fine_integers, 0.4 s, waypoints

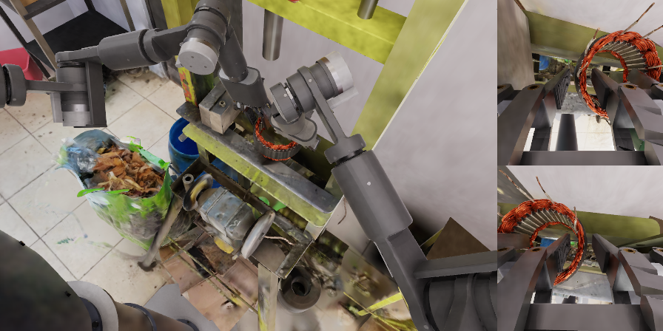R 607 -77 1039, 48 9 -87, 12 -99 -4, 34. L 594 34 1037, 27 -12 -95, 14 -98 16, 33. Camera 181 -251 1654, 41 31 -86, 62 -79 0
60704,-7668,103856,-29712,-1705,-7754,3436,59376,3405,103731,29600,2489,4002,3335

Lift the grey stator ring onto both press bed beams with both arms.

57622,-7667,109605,-29725,-1799,-7835,3622,56455,3611,109491,29617,2449,3947,3567
